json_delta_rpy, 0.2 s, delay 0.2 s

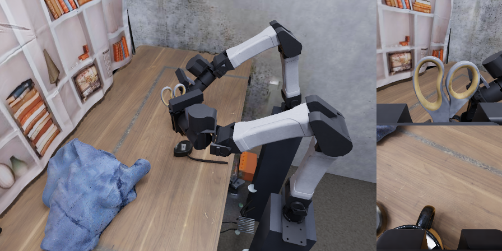R 445 -87 84, 60 33 -73, 50 -87 1, 7. L 428 125 247, 64 -76 -2, -76 -64 10, 24. Camera 228 751 807, 18 -71 -68, -97 -25 0

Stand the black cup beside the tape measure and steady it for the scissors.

{"right": {"position": {"x": 0.3, "y": -0.3, "z": 0.5}, "grip": 0.00}, "left": {"grip": 0.00}}
